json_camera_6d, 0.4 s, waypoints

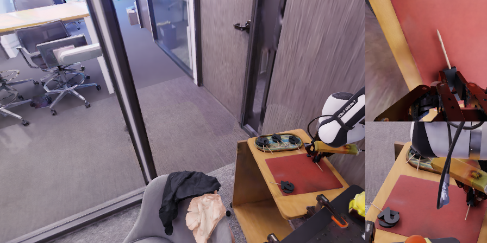R 607 170 993, 10 77 64, -97 -8 24, 18. Camera 839, -10 -76 -64
{"arm": {"position": [0.607, 0.170, 0.993], "rotation": [-0.237, 0.639, -0.732, -0.966, -0.078, 0.245], "gripper": 0.018}}

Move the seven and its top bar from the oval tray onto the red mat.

{"arm": {"position": [0.605, 0.161, 0.986], "rotation": [-0.236, 0.640, -0.731, -0.967, -0.078, 0.245], "gripper": 0.067}}
